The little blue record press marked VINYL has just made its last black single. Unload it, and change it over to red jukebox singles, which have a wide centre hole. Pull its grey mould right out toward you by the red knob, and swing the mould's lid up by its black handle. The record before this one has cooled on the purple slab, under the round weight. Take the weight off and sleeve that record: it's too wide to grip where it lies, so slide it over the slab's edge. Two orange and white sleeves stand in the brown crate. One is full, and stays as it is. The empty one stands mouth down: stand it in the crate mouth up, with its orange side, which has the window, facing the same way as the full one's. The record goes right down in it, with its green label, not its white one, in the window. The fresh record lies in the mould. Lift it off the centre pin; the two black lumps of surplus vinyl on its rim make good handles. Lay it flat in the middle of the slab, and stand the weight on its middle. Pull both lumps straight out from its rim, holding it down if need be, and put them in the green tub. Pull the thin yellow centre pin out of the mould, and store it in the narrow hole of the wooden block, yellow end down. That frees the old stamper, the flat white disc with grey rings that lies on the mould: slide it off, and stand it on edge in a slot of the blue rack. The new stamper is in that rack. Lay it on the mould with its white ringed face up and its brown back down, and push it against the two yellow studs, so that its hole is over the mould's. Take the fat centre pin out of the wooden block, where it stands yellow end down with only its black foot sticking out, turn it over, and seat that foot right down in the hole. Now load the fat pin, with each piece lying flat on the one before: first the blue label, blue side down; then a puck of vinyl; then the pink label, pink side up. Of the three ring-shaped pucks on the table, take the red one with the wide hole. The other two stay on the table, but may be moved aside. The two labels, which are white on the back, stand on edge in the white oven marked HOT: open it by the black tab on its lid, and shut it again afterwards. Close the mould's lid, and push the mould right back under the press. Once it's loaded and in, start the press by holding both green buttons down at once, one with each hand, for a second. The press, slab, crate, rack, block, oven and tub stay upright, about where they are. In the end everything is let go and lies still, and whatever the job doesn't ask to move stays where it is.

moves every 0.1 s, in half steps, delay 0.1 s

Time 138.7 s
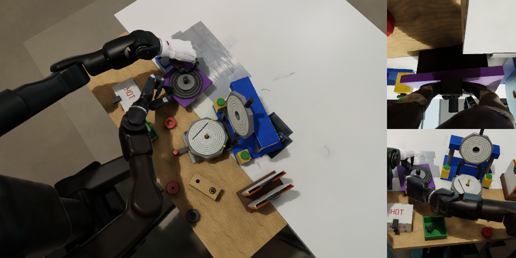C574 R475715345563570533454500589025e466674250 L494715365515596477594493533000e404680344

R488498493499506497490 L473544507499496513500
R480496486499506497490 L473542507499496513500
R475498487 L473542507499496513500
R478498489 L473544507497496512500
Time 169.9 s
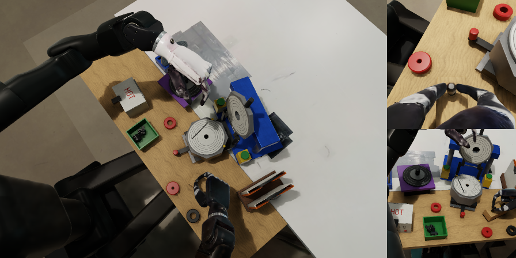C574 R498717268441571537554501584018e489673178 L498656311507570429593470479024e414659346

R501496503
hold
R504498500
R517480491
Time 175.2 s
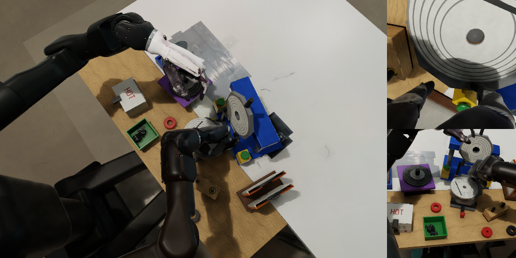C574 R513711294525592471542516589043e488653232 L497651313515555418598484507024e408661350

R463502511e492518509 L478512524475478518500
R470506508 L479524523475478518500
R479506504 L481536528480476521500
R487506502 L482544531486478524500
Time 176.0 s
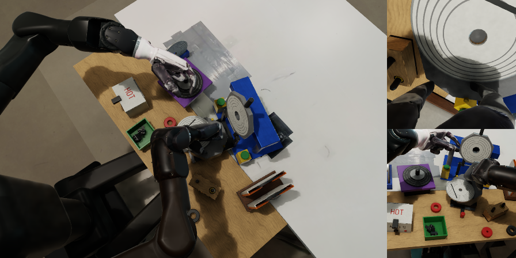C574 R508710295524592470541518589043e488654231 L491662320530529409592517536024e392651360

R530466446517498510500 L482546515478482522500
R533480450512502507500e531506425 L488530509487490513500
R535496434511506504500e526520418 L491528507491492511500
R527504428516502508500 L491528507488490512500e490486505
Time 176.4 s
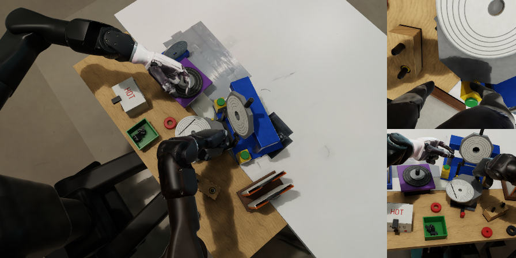C574 R511704288521596480538511592043e493653219 L489667322537522409586530542024e389650361

R531508414519502507500 L489532507485488514500e488486504
R532508431511506504500 L491522507492492509500
R528508430511508502500 L492516505491492507500
R523504430517506499500e498538406 L492520505487490511500
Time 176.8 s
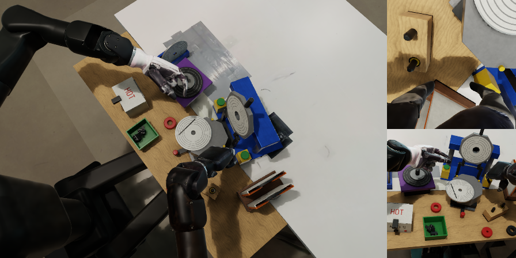C574 R515705277518598490538502592043e495657203 L487672324541517411580540545024e387649362

R530502415519508495500e491548390 L489528507483488513500e491486504
R521514431510508499500 L491522504489492510500e496474502
R517520429507506497500 L491522507494494510500
R522510429511506490500 L494518506489490510500
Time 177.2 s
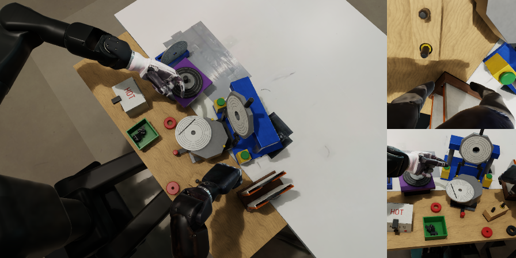C574 R519705266521598500540491591043e494664188 L486677325546512412573551545024e386647362

R528504414512510484500e470544405 L492524505484488511500
R522508432505508491500e472548434 L493522500490494508500e500482500
R500522461 L491534499486490512500e504482500
R494520483 L493540500483486518500
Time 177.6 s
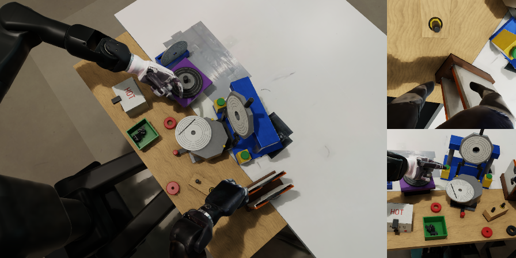C574 R523704256529596505543482588043e491669178 L484682326552507415565561545024e386647362

R499506495 L494550494478484522500
Re488532504 L496556491475484522500
Re485538505 L497564486475486522500e519514492
R493508503 L498566485475486522500e523510493
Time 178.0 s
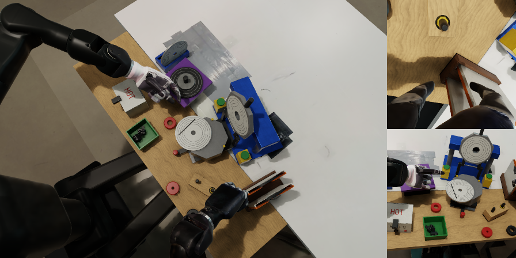C574 R524703255529595506543481588043e490671177 L483691326562501421550576541024e387648362

R494510499 L499564486478484524500
L503556483477484523500
R503496499e490526505 L504554481478486522500
R503498499e489528507 L503550483482488519500
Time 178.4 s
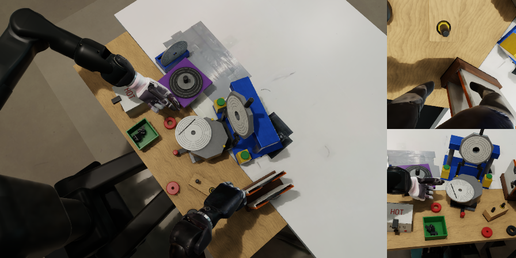C574 R523704255529596505543483589043e488674177 L483702324571500429533589532024e390651361

R497504501 L502542485485492514500
R499504497 L500528488490496508500
R504498498 L501524491492496509500e516498493
R504496498 L501522491492496509500e517492494
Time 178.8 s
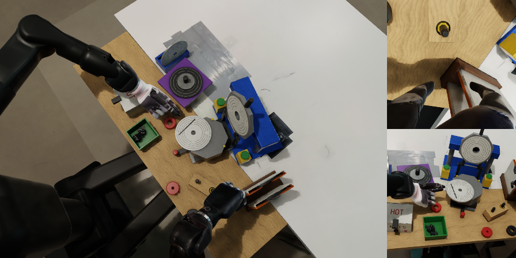C574 R522705255528596505543483589043e487677178 L483709323575500433523594526025e393655359

R503496499 L503518490494496506500
Re492516505 L506512490493496503500
Re492516505 L504514489492496505500
R496504502 L503516490491496507500
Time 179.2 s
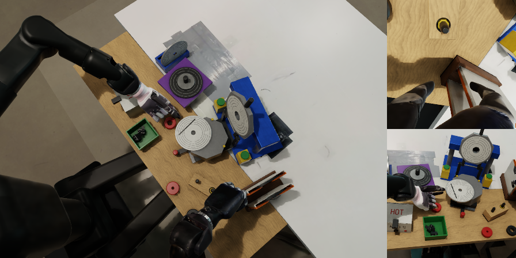C574 R523704255528596505543482588043e487678178 L483712322577500436519595523025e395654358

L502516492494498506500
L501510494e512494496
L499506495e508492498
L500500496
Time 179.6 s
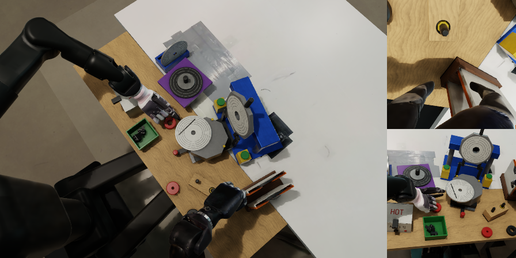C574 R523705255528596505543483588043e487679179 L483715322577502437515597521025e396655358

L504496493
L504496493
L503498495
L503498495
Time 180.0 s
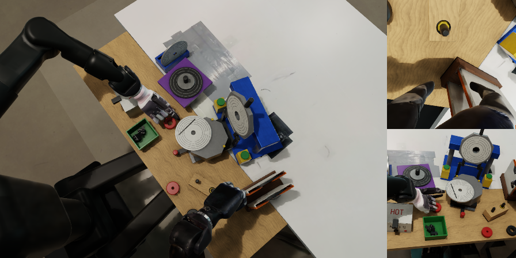C574 R523705255528596505543483588043e487679179 L483714321577502437516596521025e396654358

hold
hold
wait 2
L512498500
L522494499
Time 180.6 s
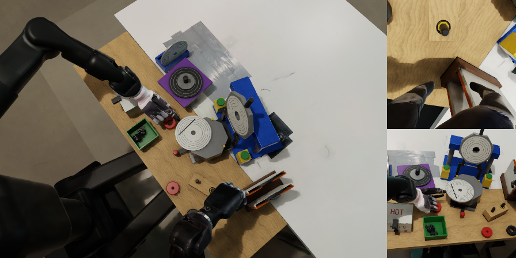C574 R523705255528596505543483588043e487679179 L484714321578501437516596521025e397655357

L529496487
L532498475
L522500476
L514500485
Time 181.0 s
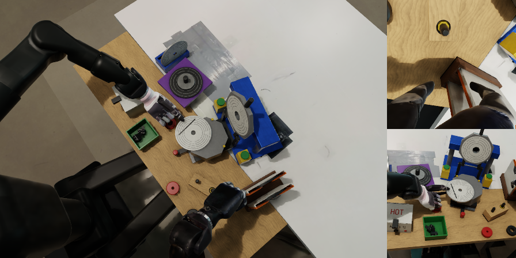C574 R523705255528596505543483588043e487679179 L489713318577500436516597520025e401655355

L505502496
hold
L499502502502498501473
L499502502502498501473
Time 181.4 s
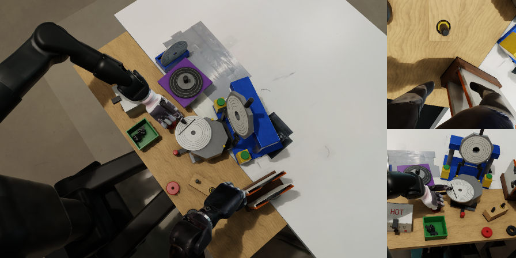C574 R523705255528596505543483588043e487679179 L490713318577501437516597521009e402655355

L499502502500500500494
hold
Le503492499
Le503492499
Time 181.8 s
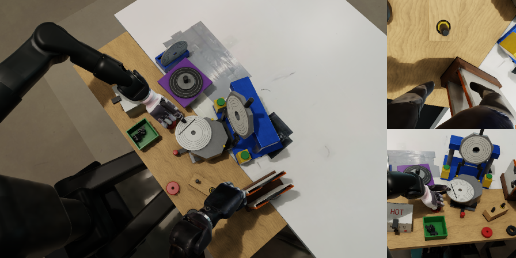C574 R523705255528596505543483588044e487679179 L490713318578500437516597521006e402655355

L500482500
L500464500
L501450498
L504444505
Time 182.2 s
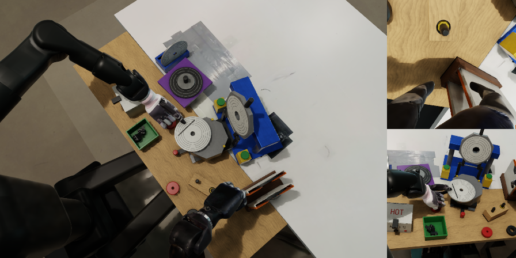C574 R523705255528596505543483588044e487679179 L490709317577501437515597520006e403652355

L502464504
L501482503
L497496501
hold
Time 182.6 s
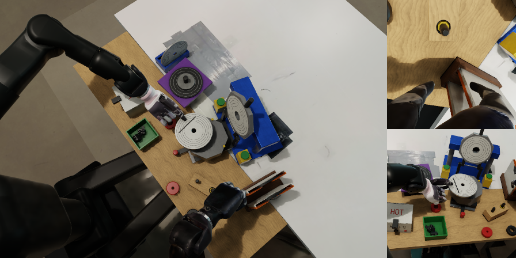C574 R523705255528596505543483588044e487679179 L491705317577500437516596521006e402649355

hold
hold
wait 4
L494494510512504496499
L486488520524506491499
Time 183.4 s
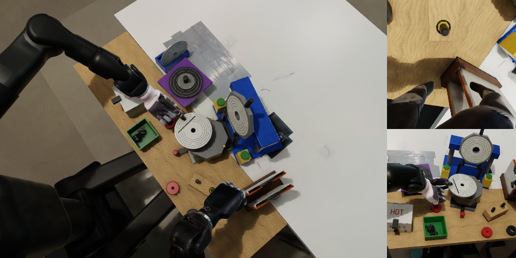C574 R523705255528596505543483588044e487679179 L490705317576502436517596522006e401648356

L485482526529506487500
L485480526529506487500
L484480527532508486500
L483478529534508486500
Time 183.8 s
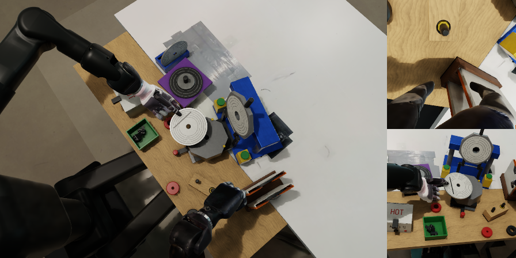C574 R523705255528596505543483588044e487679179 L486702322573509432527588540006e398644358

L483476529534506486500
L484476527532506486500
L485476526532508486500
L486478527532508486500
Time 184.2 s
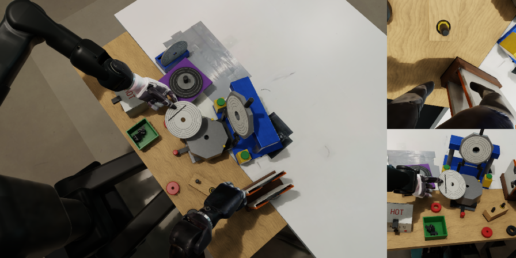C574 R523705255528596505543483588044e487679179 L483698327570518431537574557006e393640360

L486478527532506486500
L485478526532506486500
L484478523532506486500
L486478524530506485500
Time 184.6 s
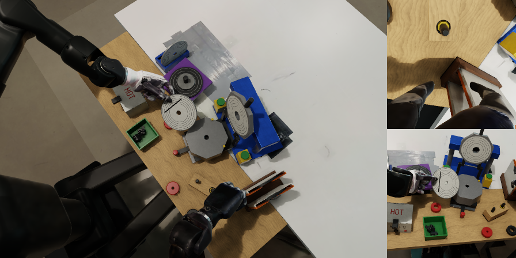C574 R523705255528596505543483588044e487679179 L479694331568528432546556569006e389636361

L486478524530508485500e473498510
L486480524532508486500
L484482523532506486500
L480486521531506488500
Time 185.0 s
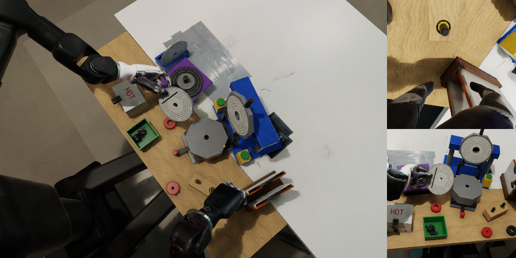C574 R523705255528596505543483588044e487679179 L477689335567536435555534576006e385635362

L479486523529506487500
L481486524529506487500
L481488524530506485500
L482490522532508486500
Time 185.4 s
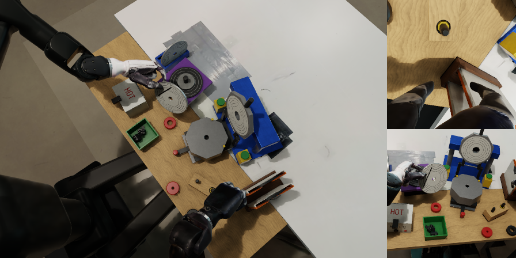C574 R523705255528596505543483588044e487679179 L473687339567544440561512578006e381634363

L482492522531506488500
L480494521529506487500
L479498520529506487500e473516507
L479502523529506487500
